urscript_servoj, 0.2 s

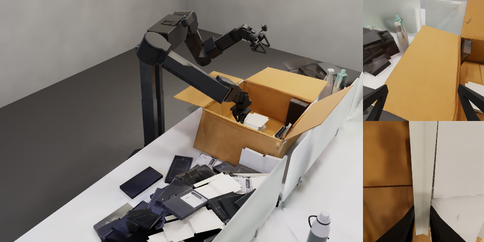R joints -61 -7 114 -60 -72 -6 59, 502 106 60, 7 -1 -100, 95 -29 7, 21. L joints 8 -37 24 110 43 -6 -71, 543 443 387, 85 0 -53, -1 -100 -1, 99. Torso joints 20. Base. Camera 839 -1622 1249, -31 76 -56, 93 38 0
servoj([-1.0670, -0.1171, 1.9978, -1.0479, -1.2505, -0.1089, 1.0303]) # right
rq_move(202) # right
servoj([0.1386, -0.6521, 0.4222, 1.9248, 0.7502, -0.1108, -1.2375]) # left
rq_move(2) # left
set_torso([0.020])
set_base([0.000, 0.000, 0.0000])

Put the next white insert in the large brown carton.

servoj([-1.0065, -0.1189, 1.9645, -0.9863, -1.1721, -0.0691, 1.0378]) # right
rq_move(213) # right
